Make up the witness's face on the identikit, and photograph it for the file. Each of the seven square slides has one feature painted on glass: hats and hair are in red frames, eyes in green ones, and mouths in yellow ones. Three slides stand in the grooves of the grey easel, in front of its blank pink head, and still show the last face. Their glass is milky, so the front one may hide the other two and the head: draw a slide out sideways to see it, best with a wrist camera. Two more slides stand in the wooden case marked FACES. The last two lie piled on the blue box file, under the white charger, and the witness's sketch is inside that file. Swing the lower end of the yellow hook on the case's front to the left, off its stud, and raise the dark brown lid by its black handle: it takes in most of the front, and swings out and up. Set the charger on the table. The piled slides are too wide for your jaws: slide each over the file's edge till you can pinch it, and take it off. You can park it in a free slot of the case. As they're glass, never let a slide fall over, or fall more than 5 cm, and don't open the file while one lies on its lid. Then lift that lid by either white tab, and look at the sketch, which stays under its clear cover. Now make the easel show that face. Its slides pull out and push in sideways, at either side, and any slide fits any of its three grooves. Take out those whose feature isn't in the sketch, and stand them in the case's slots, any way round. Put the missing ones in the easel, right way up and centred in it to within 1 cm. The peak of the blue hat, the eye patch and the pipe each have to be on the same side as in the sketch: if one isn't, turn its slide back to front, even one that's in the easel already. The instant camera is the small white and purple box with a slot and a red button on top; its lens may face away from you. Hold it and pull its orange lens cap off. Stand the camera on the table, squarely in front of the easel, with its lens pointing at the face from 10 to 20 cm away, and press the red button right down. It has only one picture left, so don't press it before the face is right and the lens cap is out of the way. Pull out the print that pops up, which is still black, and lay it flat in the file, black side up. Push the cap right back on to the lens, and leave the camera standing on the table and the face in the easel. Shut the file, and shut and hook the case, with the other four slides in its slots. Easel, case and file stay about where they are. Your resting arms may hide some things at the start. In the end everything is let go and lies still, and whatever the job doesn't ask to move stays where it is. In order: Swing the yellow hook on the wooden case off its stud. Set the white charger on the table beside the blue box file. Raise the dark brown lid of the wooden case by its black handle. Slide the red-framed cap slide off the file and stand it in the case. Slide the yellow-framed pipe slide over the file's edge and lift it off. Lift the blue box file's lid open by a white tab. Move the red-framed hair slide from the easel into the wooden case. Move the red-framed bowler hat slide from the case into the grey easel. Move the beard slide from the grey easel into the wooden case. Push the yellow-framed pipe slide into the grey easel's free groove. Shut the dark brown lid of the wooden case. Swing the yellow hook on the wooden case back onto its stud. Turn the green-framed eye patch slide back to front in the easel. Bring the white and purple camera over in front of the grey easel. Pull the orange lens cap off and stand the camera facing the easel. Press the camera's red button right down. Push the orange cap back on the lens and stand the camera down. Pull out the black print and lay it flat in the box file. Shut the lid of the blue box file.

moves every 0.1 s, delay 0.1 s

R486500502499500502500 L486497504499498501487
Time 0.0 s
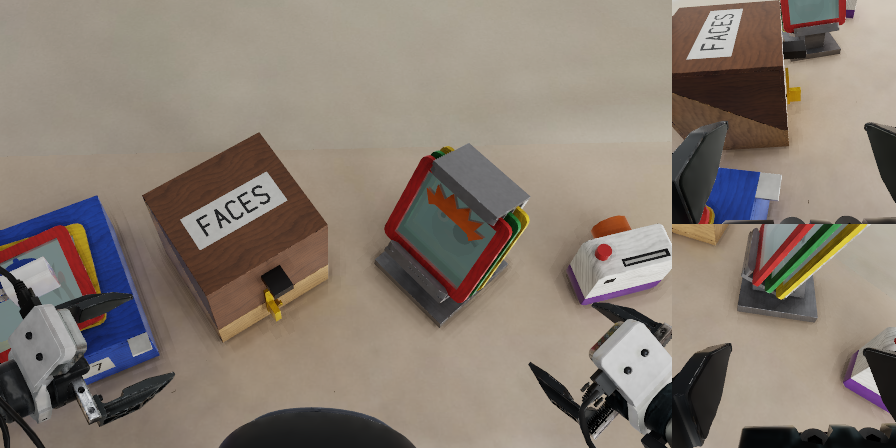C563 R559691320449551569570478568081e577678243 L463683317578536550551508415081e430678249

R472500503498499504500 L472494509497495502487
R461500504498498506500 L461491512497493503492
R473501502498499504500 L472493508498495501500
R473503502498499504490 L472494508497495501500
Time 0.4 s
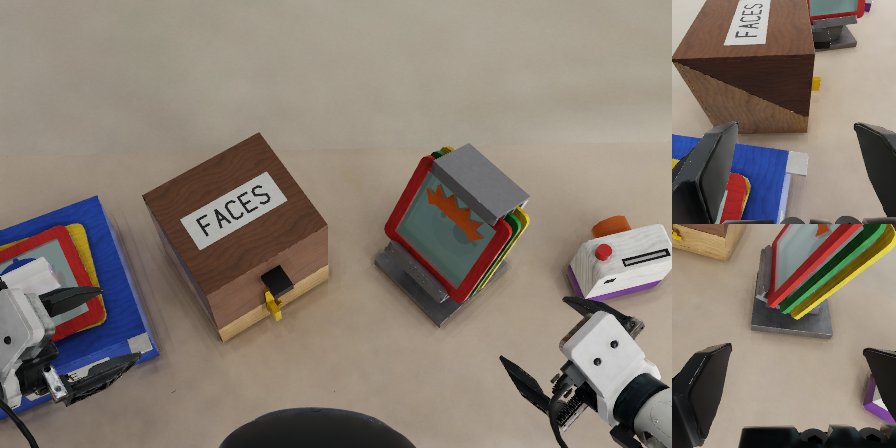C563 R550691322446549568571482569081e576680245 L454681320574540554557506418068e428675252

R468504503498499504490 L467493510497494503500
R460504504498498505495 L459492512496493504500
R472504501498499503500 L472494508498495502500
R472506501498499503479 L475495506498495501487
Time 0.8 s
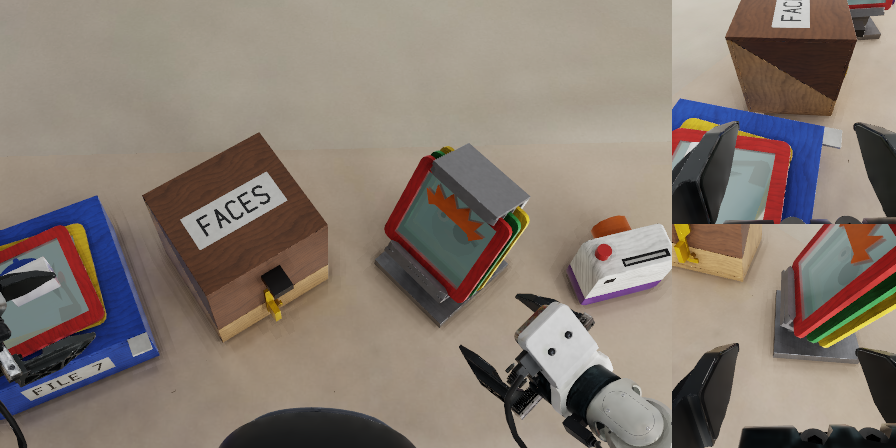C563 R540692323444548567571486569072e574683249 L442679324569544557562504422068e426670255

R466508502499499503479 L475496506498495502487
R461508503500498504489 L472495507498494503493
R460511501501499503478 L471505507497494502500e495485506
R459512500501499503479 L470514507495493501500e496487508
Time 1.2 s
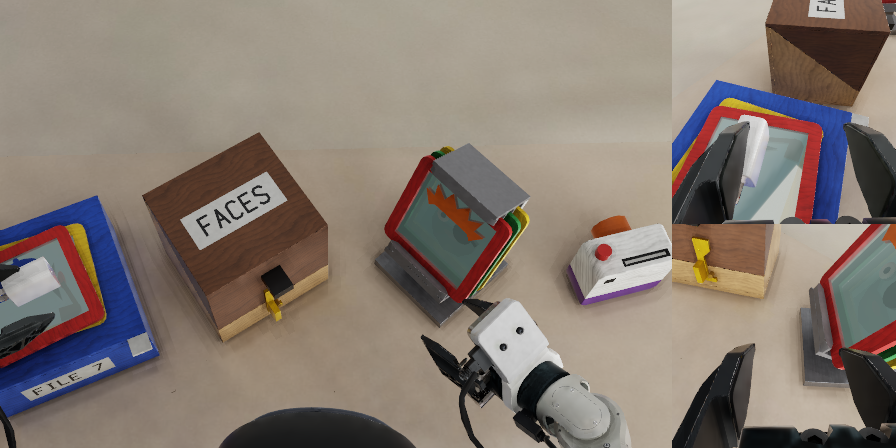C563 R528695325441545567572491569042e569687252 L434679326565548560567503426056e425667258

R460511499502498503489 L472516507495493500500
R460512499502497504488 L483510505497495500500
R460512499503497506489 L492504502
R462510499504498506494 L497499500
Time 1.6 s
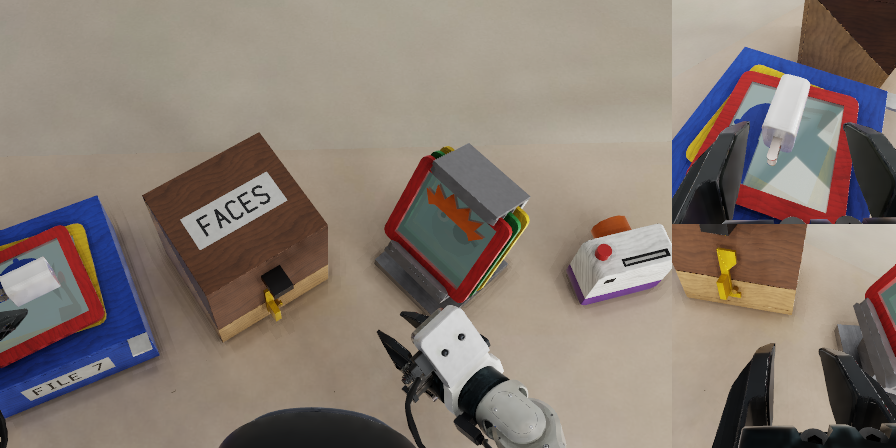C563 R515700325438540567571494570022e563691254 L427684328561550561572498430056e424665260

R473506499503498504500 L498496501
R477505498503497504480 L499496501
R478505498502497506480 L499496501
R478503499502497507492 L500496501e498492498
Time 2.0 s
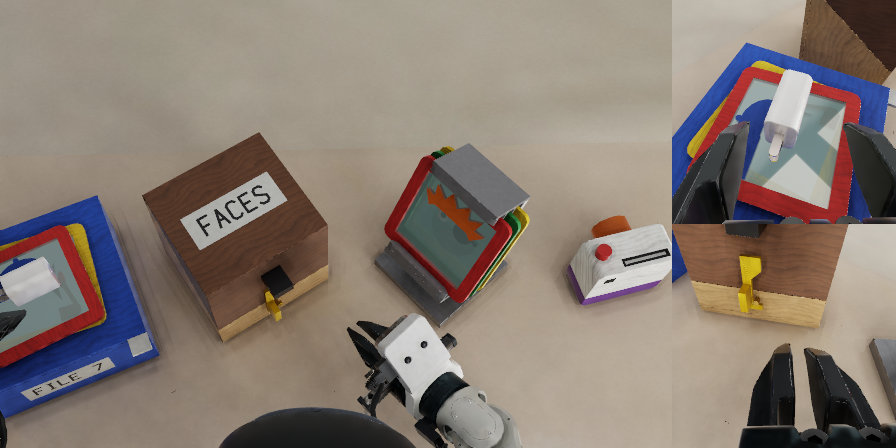C563 R508703326435535568571496570000e559694254 L427684328560551562572499430056e424665260

R481503498502497506500 L500497501e498492498
R483502498502497505500
R485500498502498504500
R486500498501498504500
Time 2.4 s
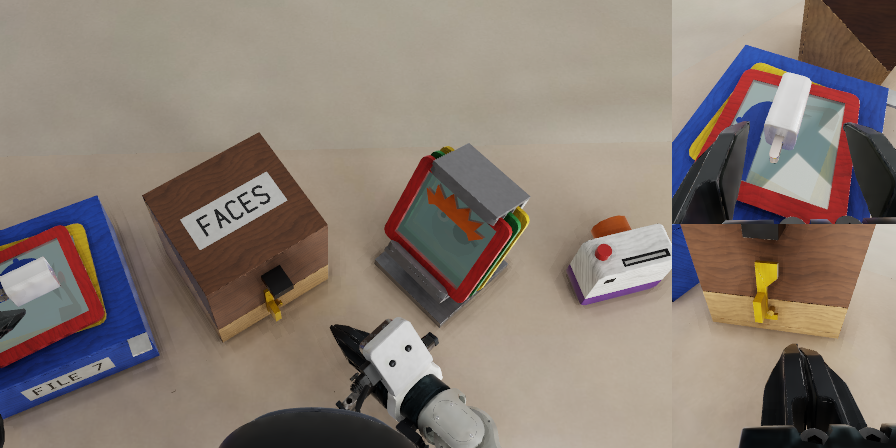C563 R504705326432530567570499571000e556695254 L427684328561551561571500430056e424663260

R486500497501498504500
R486500497501497504500
R487499497502497503500
R490498497502498502500
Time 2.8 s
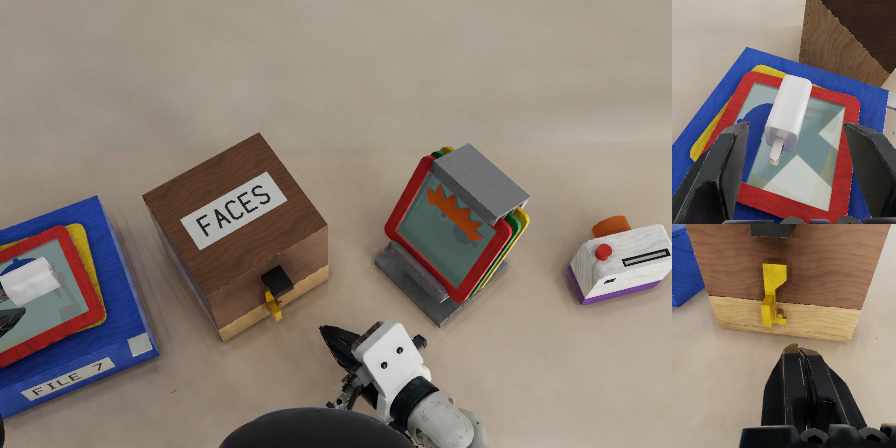C563 R501706326431528567570501571000e554696254 L427684328561550562571500430056e424663260

R491496497
R492496497
R493497497
R494497497
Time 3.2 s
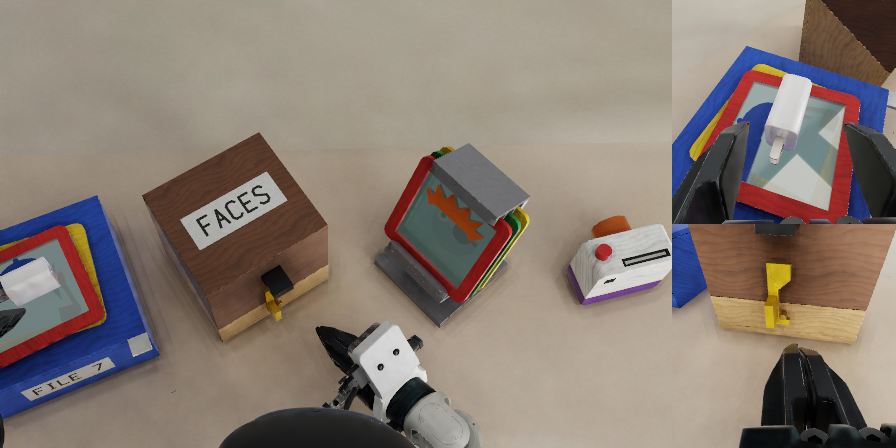C563 R501706326431527567570501571000e553696253 L427684328561551561571500430056e424663260

R494496497
R495496498
R496497499
R498498500
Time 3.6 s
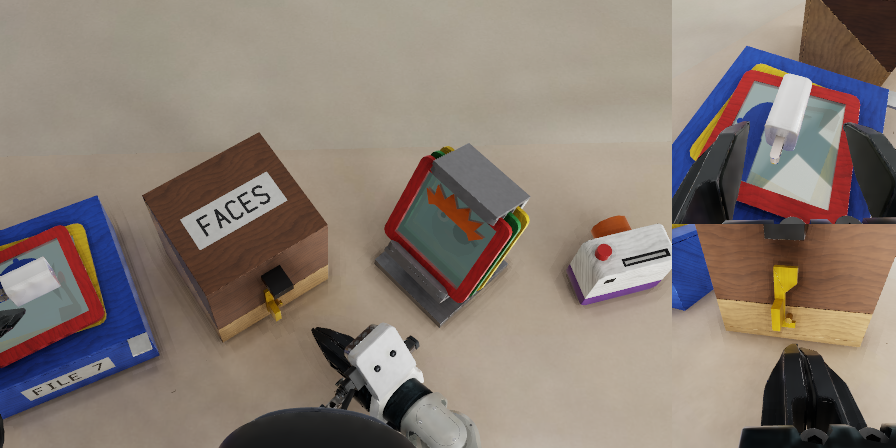C563 R499705326430526566569501572000e553696254 L427684328561551561571500430056e424663260

hold
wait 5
R493503509 L504507506
R486506518 L509513512500501501500
R482510523 L512518516
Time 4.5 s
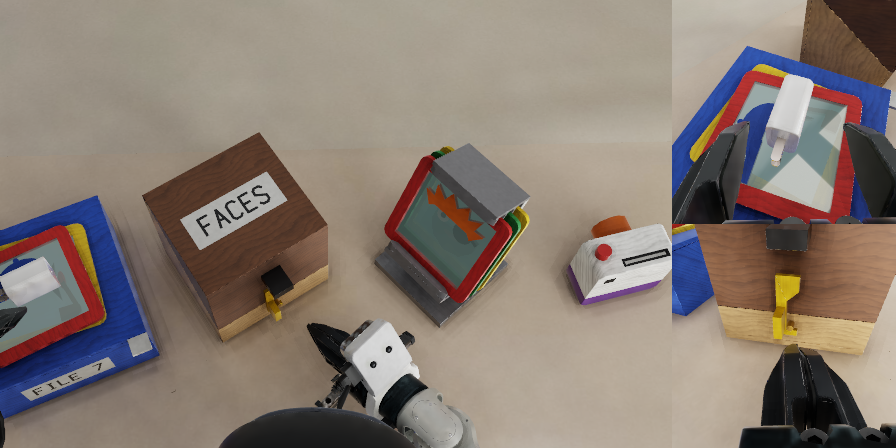C563 R497705329429525566569501573000e551696257 L428684330561550562571501430056e424664261

R482513523 L513523516499502501500
R483510510 L508517510
R484507497 L504510504
R484502489 L501505499499500501492
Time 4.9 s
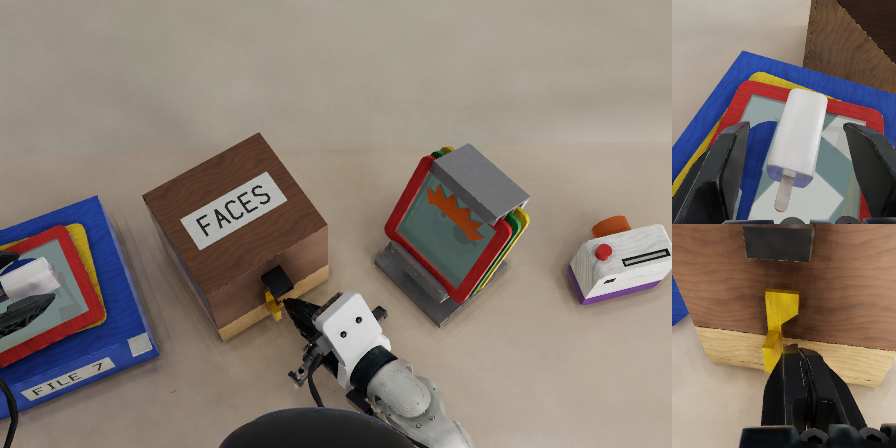C563 R490707334430526567569501572000e546697262 L431690334561551561570501429056e425666264

R483500487 L501502500500500500492
R486500489 L502502500500500500484
R492501493 L502500501501500500484
R504494502 L501500501500500500484
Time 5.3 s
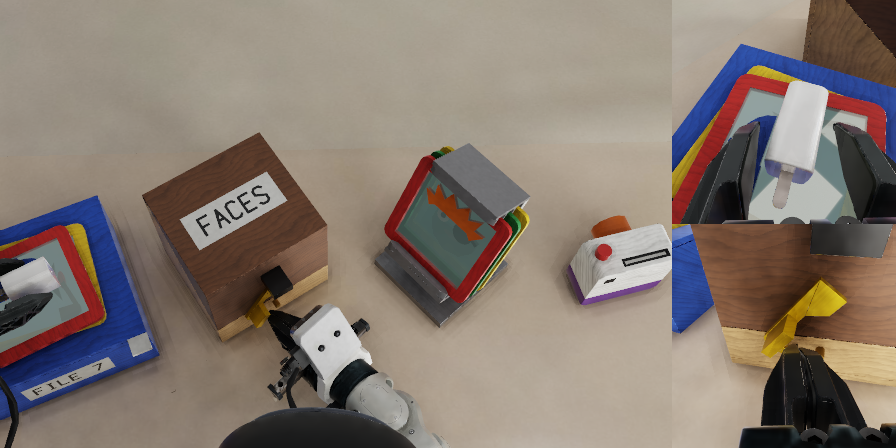C563 R487708331431527567570501572000e545697261 L432690334561551561570501429036e425667264

R512489508 L501500500500500500484
R514482509 L501501500500500500484
R512481508 L500501499500500500485
R507485505 L500501500500500500485
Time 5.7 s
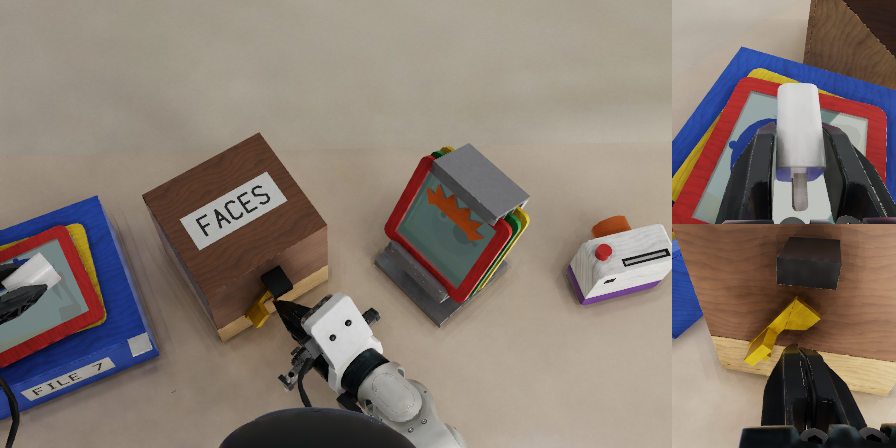C563 R490703333430526567569500572000e546696263 L432690334561551561570501429023e425666264

R503482503 L500489500500500500492
R500478501 L500476499499500500492
R500483500 L501478499500501500492
R500492500 L501486501
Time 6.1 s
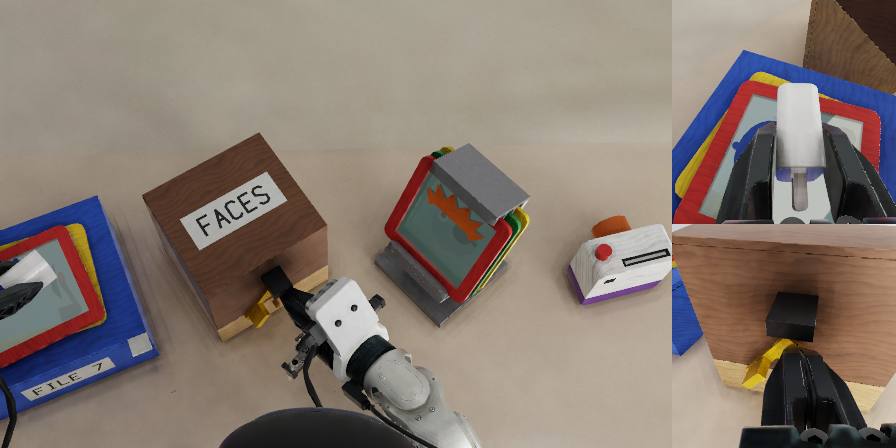C563 R490696334430526566569500573000e546696265 L431685334560552560570501429023e425665264

L501495501
L500495501
L500496501
R500498501 L500497501
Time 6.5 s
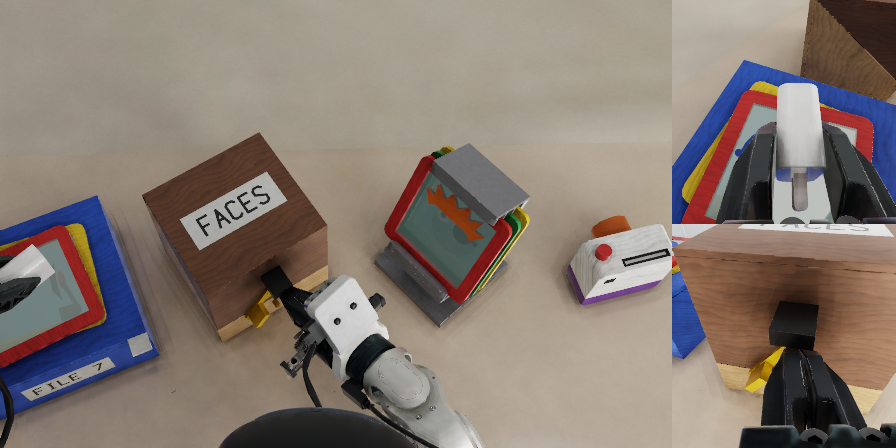C563 R491696334430527566569501573000e546696265 L432685334561552560570501429023e425664264

R500499501 L500497501
L500498500
hold
hold
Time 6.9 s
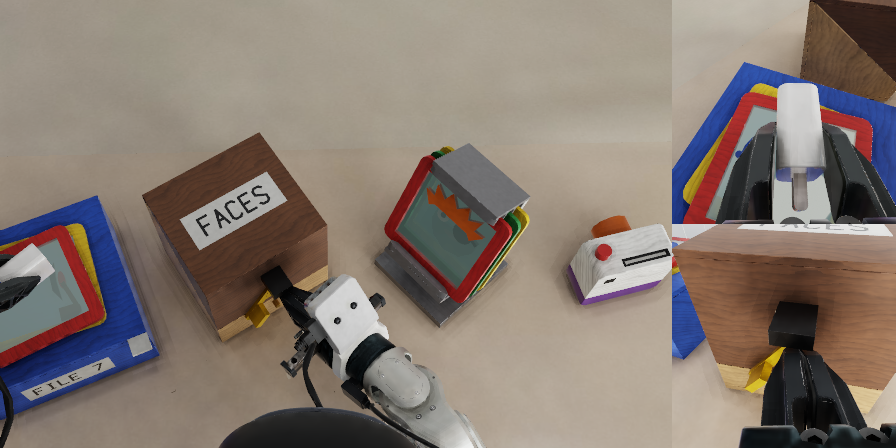C563 R491696334430527566569501572000e546696265 L432684334561551560570501429023e424664264

hold
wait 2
R501489500503499499500 L477503493501489499490
R501480499505499499500 L455505485503478499490
R501472497507498499500 L441502481506471498490
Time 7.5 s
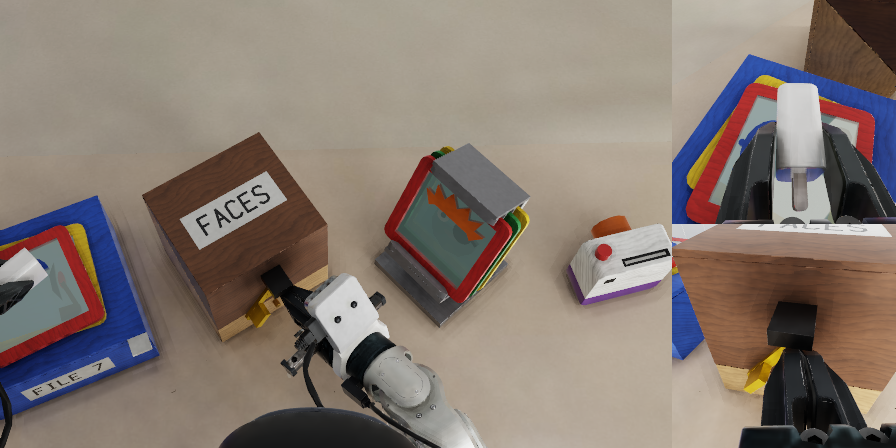C563 R491694334430526567569499573000e547695266 L425687331554552566577500437023e424664260

R502471497508498499500 L440496481509470498490
R501472497508498497500 L449496483508473499490
R500473498508498497500 L457501483506477499490
R499474500509497497500 L467508485503480499490
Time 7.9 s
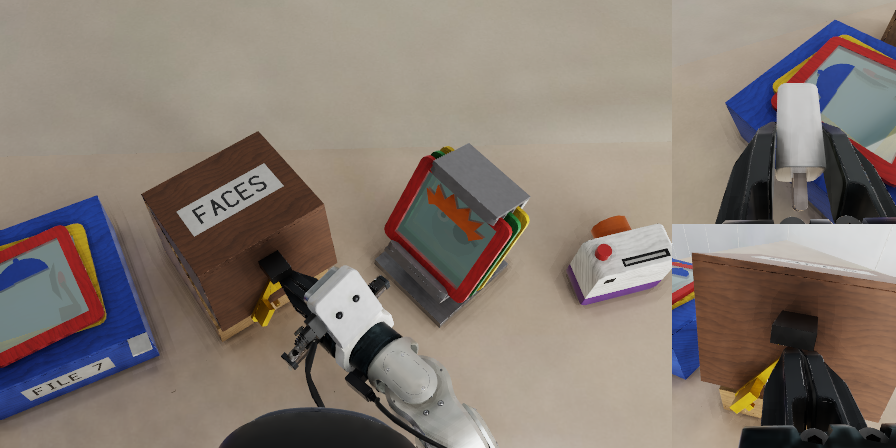C563 R491683333429520567567490574000e548694269 L406687325529546584594503465023e425667252

R500475502509497497500 L471514485501482499490
R499475504509498496500 L476523485498482499490
R498475505508499496500 L480528485496482500490
R497477507506499493500 L485542485494478499490
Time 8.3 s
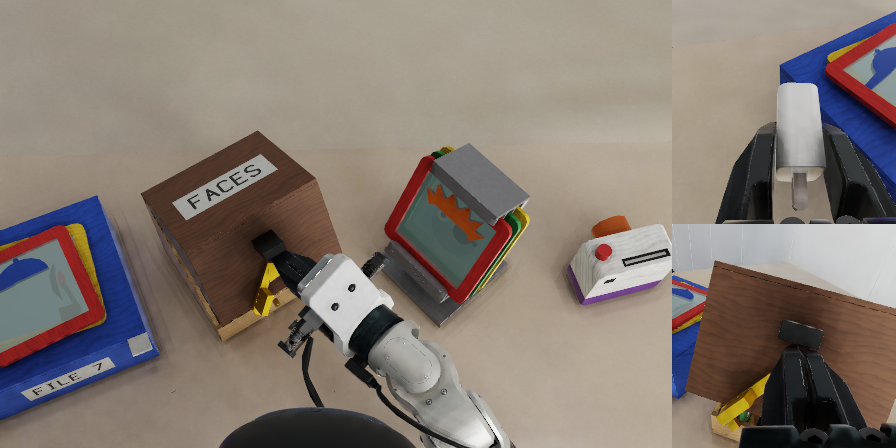C563 R489673334427514566563480575000e548691276 L397693320511545588599501487023e427671247

R498480509503499491500 L488553485493474498490
R498482511502499489500 L494549490495483499490
R499485512500499489500 L498539495496493500490
R499487515499500489500 L498522497498499502490
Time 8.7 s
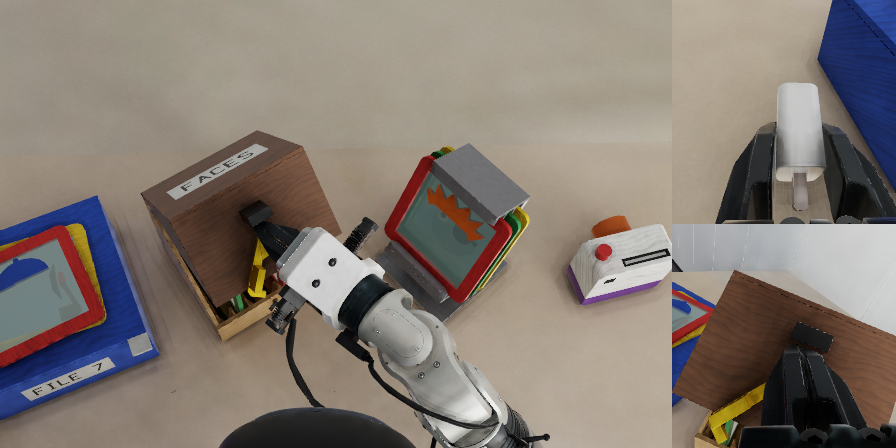C563 R486664337426518564558469575000e546684285 L394708317493549587600498509023e431677245

R499488516499501490500 L499514495
R498488518499501490500 L501508496
R498489520499500489500 L502507497
R497490521499500489500 L502507496498500500519
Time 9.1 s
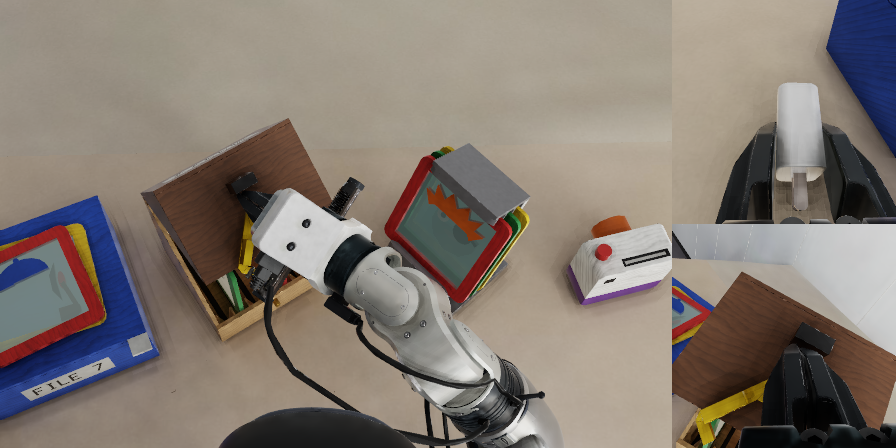C563 R483657341426526562551462577000e544674293 L394710317492549587600499510023e431679246

R497492521500500489500 L501505497498500500519
R497493520500500490500 L501503498499500500513
R496493520500500490500 L501502500
R496494520500501491500 L501481501
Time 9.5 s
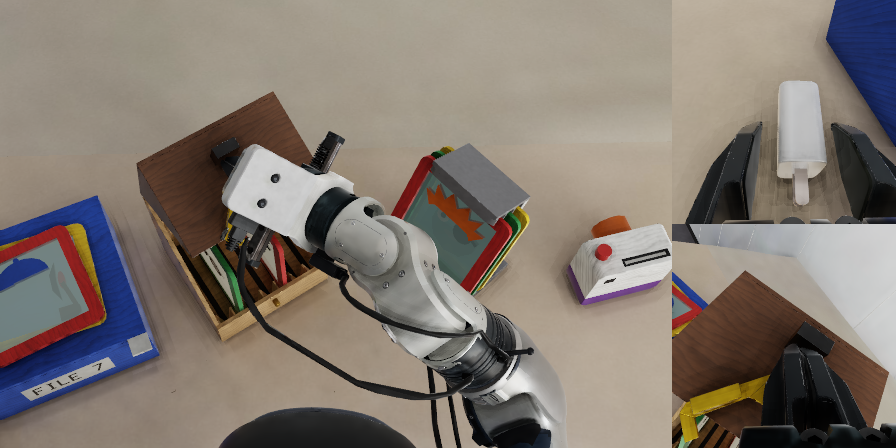C563 R480653346427534560543455578000e542664298 L394711316492550586600500509041e431678245

R497495520500501492500 L501462502499501500500
R497496519500501493500 L504457510498504499500
R497496518500501493500 L506462520498507498500
R497496517500501493500 L508472524495508497490
